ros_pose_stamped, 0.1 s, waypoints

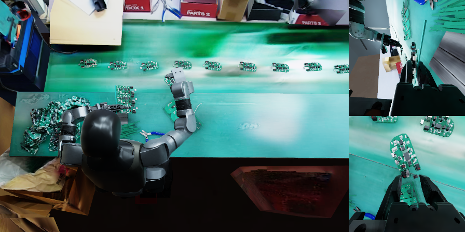R 341 -219 52, 35 20 -91, 29 -95 -9, 36. L 243 18 73, 27 -89 -37, -9 35 -93, 7. Camera -197 -206 1360, 30 0 -95, -1 -100 0
right_pose: {position: {x: 0.3412, y: -0.2187, z: 0.0518}, orientation: {x: -0.969, y: -0.134, z: -0.193, w: 0.074}}
right_gripper: {position: 0.0363}
left_pose: {position: {x: 0.2430, y: 0.0185, z: 0.0734}, orientation: {x: -0.115, y: 0.818, z: -0.556, w: 0.089}}
left_gripper: {position: 0.0073}

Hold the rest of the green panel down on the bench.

right_pose: {position: {x: 0.3613, y: -0.2295, z: 0.0311}, orientation: {x: -0.978, y: -0.052, z: -0.199, w: 0.008}}
right_gripper: {position: 0.0000}
left_pose: {position: {x: 0.2438, y: 0.0184, z: 0.0738}, orientation: {x: -0.112, y: 0.818, z: -0.557, w: 0.087}}
left_gripper: {position: 0.0000}
